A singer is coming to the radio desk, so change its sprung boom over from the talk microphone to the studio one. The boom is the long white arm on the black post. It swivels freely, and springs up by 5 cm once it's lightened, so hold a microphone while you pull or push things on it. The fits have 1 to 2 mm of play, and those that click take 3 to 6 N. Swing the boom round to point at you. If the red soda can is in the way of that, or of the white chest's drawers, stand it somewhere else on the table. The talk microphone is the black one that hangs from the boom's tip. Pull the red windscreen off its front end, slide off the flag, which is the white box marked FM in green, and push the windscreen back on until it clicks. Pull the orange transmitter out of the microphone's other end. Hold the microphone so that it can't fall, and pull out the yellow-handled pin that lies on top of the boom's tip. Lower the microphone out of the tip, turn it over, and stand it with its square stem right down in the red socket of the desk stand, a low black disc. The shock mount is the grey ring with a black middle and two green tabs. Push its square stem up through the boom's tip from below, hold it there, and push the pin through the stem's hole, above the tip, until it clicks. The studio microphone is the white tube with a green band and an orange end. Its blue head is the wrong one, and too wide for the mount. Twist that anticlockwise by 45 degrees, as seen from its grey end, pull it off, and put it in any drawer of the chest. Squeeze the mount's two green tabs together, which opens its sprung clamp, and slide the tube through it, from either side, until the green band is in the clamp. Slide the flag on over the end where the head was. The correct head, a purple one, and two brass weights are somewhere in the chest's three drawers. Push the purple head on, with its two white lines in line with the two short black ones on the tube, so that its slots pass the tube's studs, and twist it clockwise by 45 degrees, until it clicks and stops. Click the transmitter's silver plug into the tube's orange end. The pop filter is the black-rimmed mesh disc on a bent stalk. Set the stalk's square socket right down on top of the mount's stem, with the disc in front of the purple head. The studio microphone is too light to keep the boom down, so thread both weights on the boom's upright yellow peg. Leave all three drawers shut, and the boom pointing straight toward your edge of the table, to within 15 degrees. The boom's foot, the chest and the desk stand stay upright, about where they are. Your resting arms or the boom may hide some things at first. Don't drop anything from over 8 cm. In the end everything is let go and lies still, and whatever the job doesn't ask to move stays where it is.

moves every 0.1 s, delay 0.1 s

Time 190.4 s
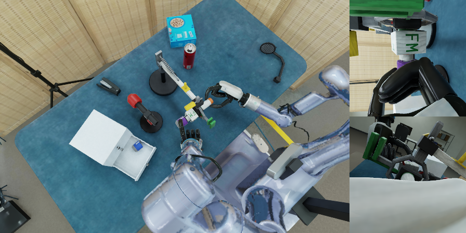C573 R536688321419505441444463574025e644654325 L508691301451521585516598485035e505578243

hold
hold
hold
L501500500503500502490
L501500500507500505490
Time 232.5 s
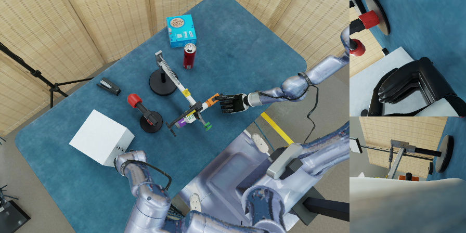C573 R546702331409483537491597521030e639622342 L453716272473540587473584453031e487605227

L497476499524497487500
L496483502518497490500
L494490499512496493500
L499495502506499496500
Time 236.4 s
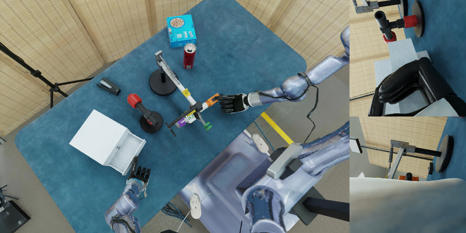C573 R546702331409483537491597521030e639622342 L464708266475518595488597478012e485601201

L524500486
L516500490
L510500493
L505500497
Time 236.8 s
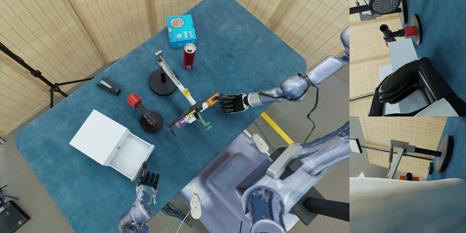C573 R546702331409483537491597521030e639622342 L471708261475518595488597478012e486597201

hold
hold
hold
L496500502
L491500505
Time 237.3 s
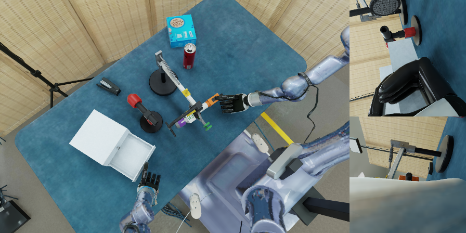C573 R546702331409483537491597521030e639622342 L471708261475519595488597478012e485597201

L479500512
L469500518
L465500521
L465500521
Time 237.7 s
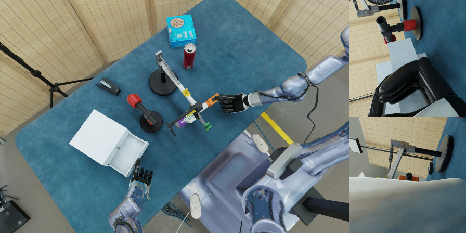C573 R546702331409483537491597521030e639622342 L460708267476519595487597478012e485603202

L465500520
L466500520
L475500515
L483500510
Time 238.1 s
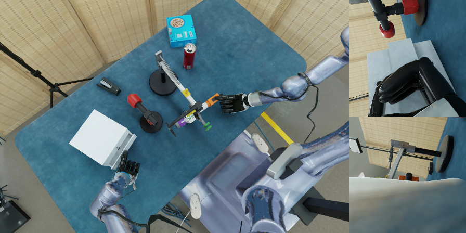C573 R546702331409483537491597521030e639622342 L448708275476519595487597478012e484611207

L489500507
L492500505
L496500503
L498500501
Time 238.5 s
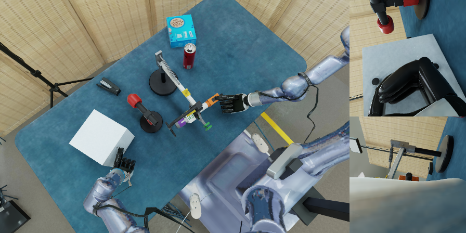C573 R546702331409483537491597521030e639622342 L445709276476519595488597477012e484614210

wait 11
L499500500
L500499500
L500499500500500501519
L500499500500500501519
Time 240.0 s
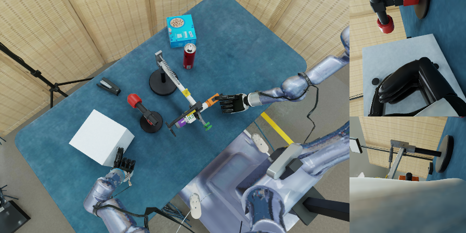C573 R546702331409483537491597521030e639622342 L445708276475519595488597478012e484614210

L500499500500500500509
hold
L504500498
L508500497
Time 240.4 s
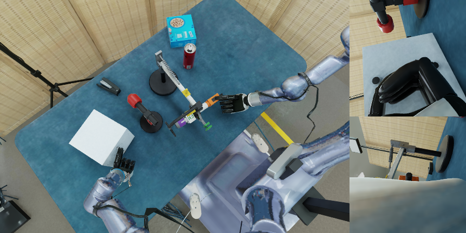C573 R546702331409483537491597521030e639622342 L445708276475519595487597478018e484612208

L515496492502499499500
L520491489505497498500
L516478490511493495506
L508467495516489493506
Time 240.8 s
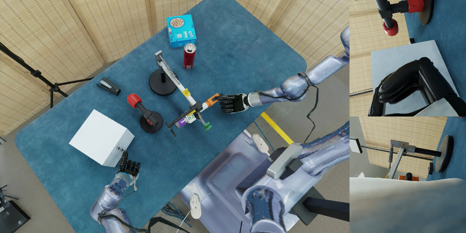C573 R546702331409483537491597521030e639622342 L452704272471513595492599485019e484608201

L499470499514490494505
L497480500510493495500
L498490501506497497500
L501497501
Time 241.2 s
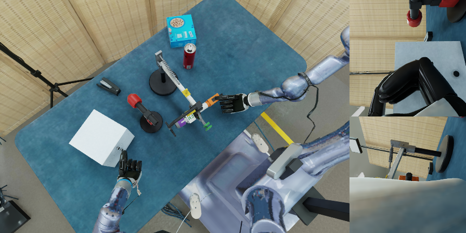C573 R546702331409483537491597521030e639622342 L451695272461500592500600500021e486607191

hold
hold
hold
hold
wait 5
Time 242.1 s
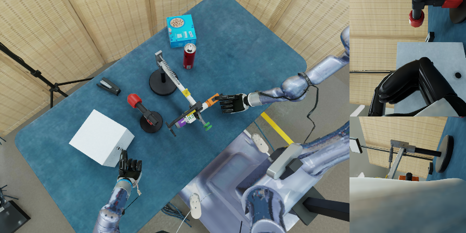C573 R546702331409483537491597521030e639622342 L451695272462500592500600500021e486608192

L493500504
L485500508
L483499511
L486499510
L492499506500500500475
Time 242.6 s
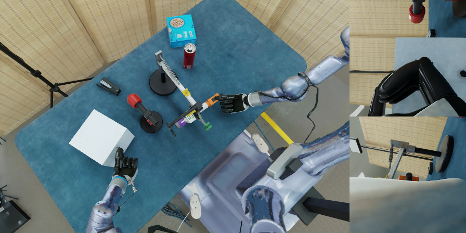C573 R546702331409483537491597521030e639622342 L446695275462500592500600500021e485610194

L497499503500499501475
L500501500499500501493
L500501500499500500493
L499501499499500500493
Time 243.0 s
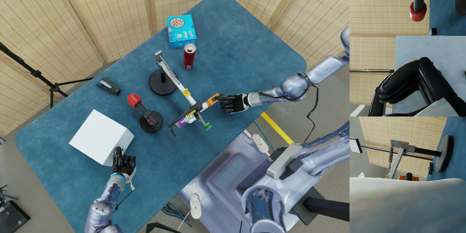C573 R546702331409483537491597521030e639622342 L445695276461500592500600500013e485611196

hold
L503501497
L507501495
L516501489
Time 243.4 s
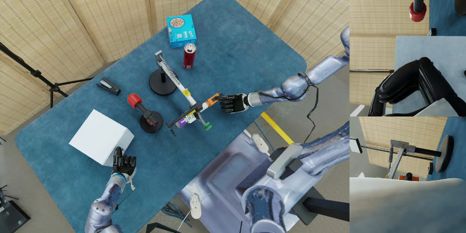C573 R546702331409483537491597521030e639622342 L446695275461500592500600500013e485609194

L524501485
L529501482
L530501481
L530501481
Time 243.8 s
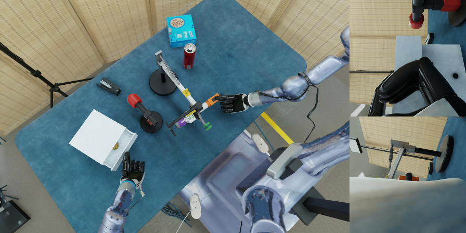C573 R546702331409483537491597521030e639622342 L457695269461500592500600500013e488604188

L530501481
L527501482
L524501484
L516501488
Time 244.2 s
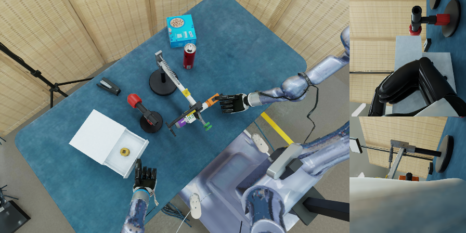C573 R546702331409483537491597521030e639622342 L469695263461500592500600500013e490599182

L510501492
L505501495
L501501497
L500501498
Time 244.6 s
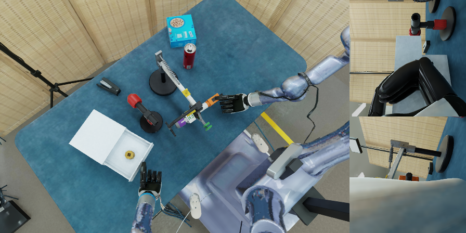C573 R546702331409483537491597521030e639622342 L471695261461500592500600500013e491598181

L500501498
L500501498
L499501498
L499501498
L500501498
L500501498
L499501498
L499501498
L499501498
L499501498
L500500499
L500500500
L500500500500500500521
L500500500500500500521
L500500500500500500509
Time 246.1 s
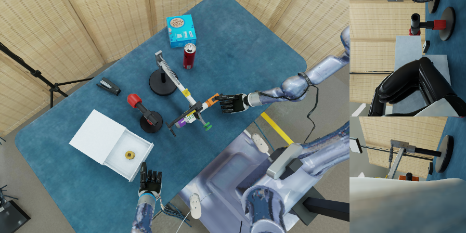C573 R546702331409483537491597521030e639622342 L471695261461500592500600499020e491597181

L500499501
L505499499
L510498497
L519485504499496493505
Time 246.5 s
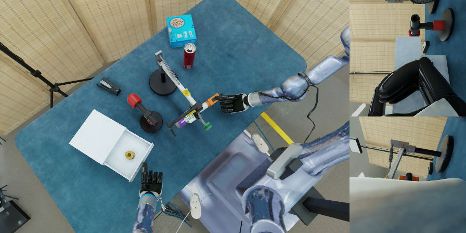C573 R546702331409483537491597521030e639622342 L474695260461501592500600499021e492594182

L526473512497493487505
L521459528497490483507
L512451536498486480507
L487453539503484483508
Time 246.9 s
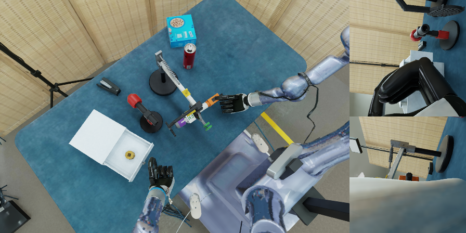C573 R546702331409483537491597521030e639622342 L481680268447516583526596498025e493585187

L466462535506481487507
L450475525511479489508
L448485518515480489507
L465499499513479484509
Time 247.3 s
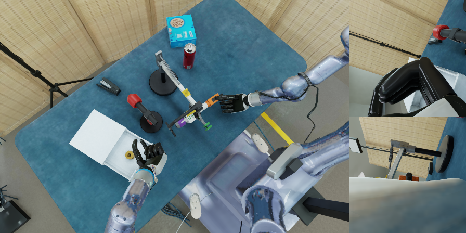C573 R546702331409483537491597521030e639622342 L463670279428517568541589521032e493584189

L486504490512481481507
L517507480506484476509
L535505474501486474508
L536501477496487475508
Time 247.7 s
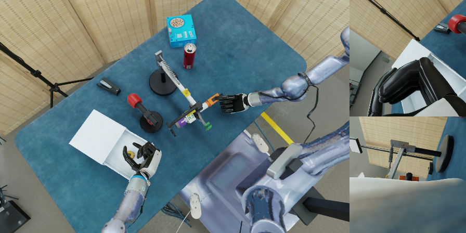C573 R546702331409483537491597521030e639622342 L467672271422537551560569541040e493589182

L524499480493484477507
L500499490496481480506
L482503497500478482500
L475508501505477484500
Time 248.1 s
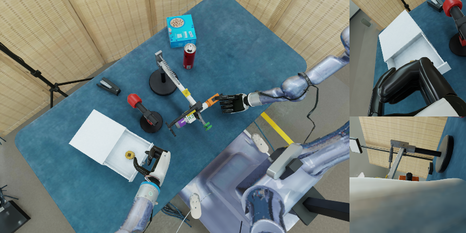C573 R546702331409483537491597521030e639622342 L469673265428564526566551555044e496586180

L480514503509478483500
L488519502511478481500
L494520501512479480500
L501522500512481479500
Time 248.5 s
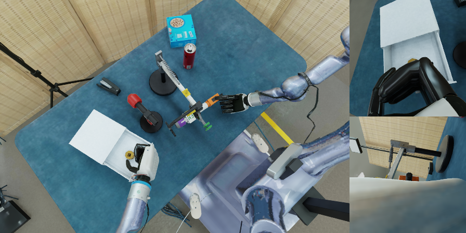C573 R546702331409483537491597521030e639622342 L464680266441579516555525580044e494597176

L504522500513481479500
L506517500510486484500
L504511500507491489500
L501505500503495495500
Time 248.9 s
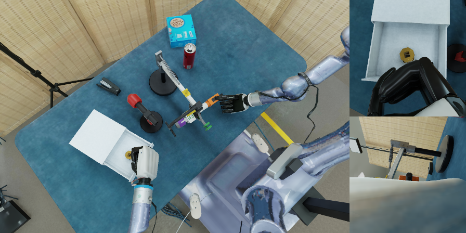C573 R546702331409483537491597521030e639622342 L465687265457589518541501591044e496609171

hold
hold
hold
hold
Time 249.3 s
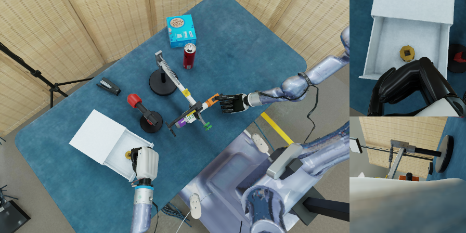C573 R546702331409483537491597521030e639622342 L465687265458589517539500592044e496611170

hold
hold
L494505504
L488510506
L484515507
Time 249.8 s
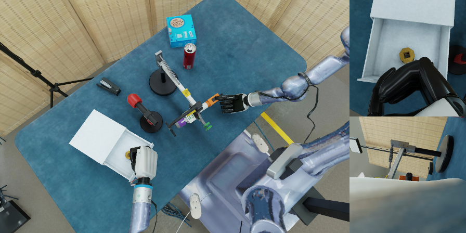C573 R546702331409483537491597521030e639622342 L463689266458589517538500592044e495613172

L483517508
L486513507
L491509505
L496505503500501500460
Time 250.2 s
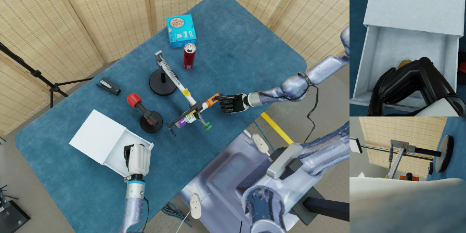C573 R546702331409483537491597521030e639622342 L457695269458589517538500592044e492618177

L499502501500501500460
L500500501500500500474
L501500501500500500473
L501500500500500500473
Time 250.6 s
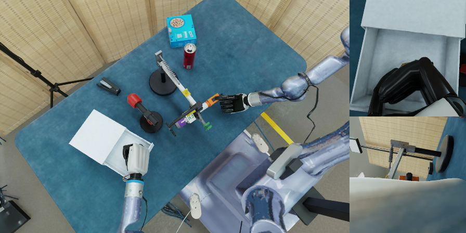C573 R546702331409483537491597521030e639622342 L457695269458589517539500592033e492619178

hold
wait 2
L500496500
L500492500
L499480500
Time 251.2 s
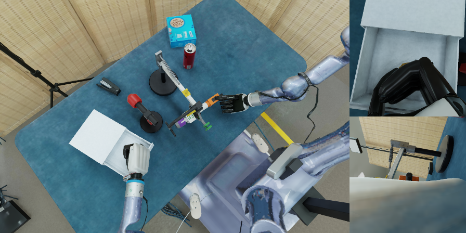C573 R546702331409483537491597521030e639622342 L457694269458589517539500592033e492616177

L499471500
L507467508501501500490
L515469515500503500490
L530475529500505500490
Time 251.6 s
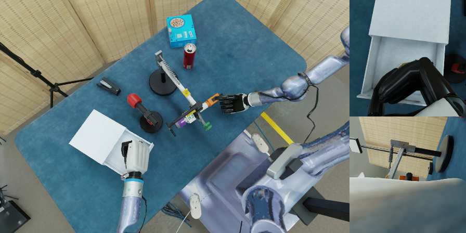C573 R546702331409483537491597521030e639622342 L460682272459589518540500592033e492609177

L539479541500506500490
L547481546501507499490
L545482545501507500490
L546485545500507500490
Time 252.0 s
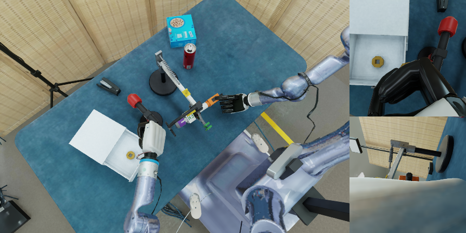C573 R546702331409483537491597521030e639622342 L477674289461589522548500588033e490608182

L546486547500507500490
L546483547501507500490
L544480546501506500490
L543480548500506500490
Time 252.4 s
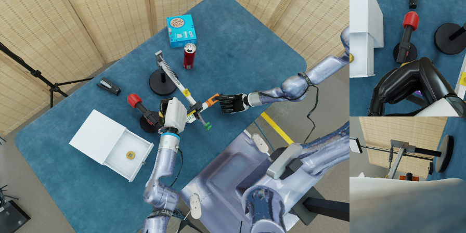C573 R546702331409483537491597521030e639622342 L495668308462589526556500583033e486612195

L542482549500507500490
L538495545500506500490
L533508540499505500490
L520513524499503501490
